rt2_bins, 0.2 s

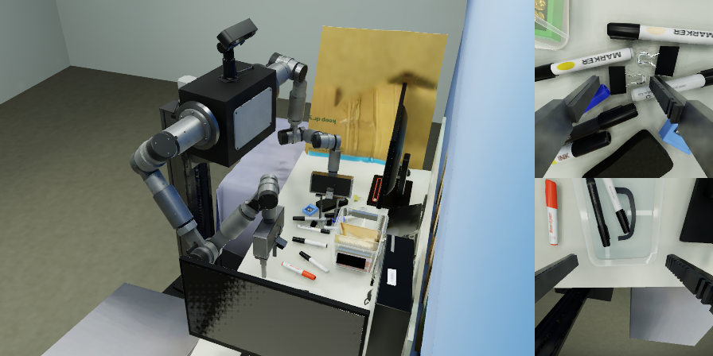R 381 -237 179, 1 0 -100, 21 -98 0, 91. L 360 235 38, 9 -26 -96, -95 -30 0, 53. Base. Camera 982 -1208 1285, -44 70 -56, 85 53 0

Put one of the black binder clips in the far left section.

0 128 128 128 128 128 128 0 128 128 125 129 128 128 112 128 128 128
